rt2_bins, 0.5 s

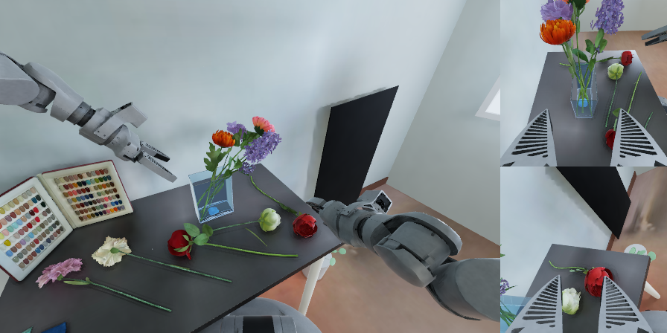R 330 -186 151, 80 8 -60, -42 -64 -64, 72. L 422 281 252, 28 -55 -79, -89 -46 0, 118. Base. Camera -117 23 602, 84 0 -54, 0 -100 0

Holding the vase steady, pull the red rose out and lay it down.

0 127 127 132 128 128 127 101 128 128 128 128 128 128 1 128 128 128
